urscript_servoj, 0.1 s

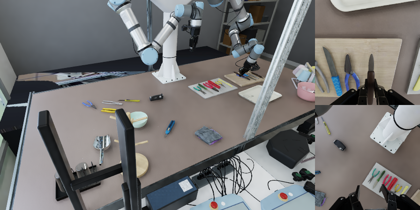R joints 26 -24 113 -141 105 -144, 331 8 363, 3 -3 -100, -58 82 -4, 62. L joints -56 -93 -97 -89 -137 -26, 396 573 62, -34 3 -94, -8 -100 0, 19. Camera 1445 -870 789, -74 38 -56, 45 89 0
servoj([0.4539, -0.4137, 1.9770, -2.4627, 1.8251, -2.5201]) # right
rq_move(75) # right
servoj([-0.9691, -1.6201, -1.6939, -1.5496, -2.3835, -0.4597]) # left
rq_move(201) # left

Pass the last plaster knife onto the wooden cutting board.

rq_move(76) # right
servoj([-0.9705, -1.6166, -1.6946, -1.5524, -2.3811, -0.4593]) # left
rq_move(254) # left
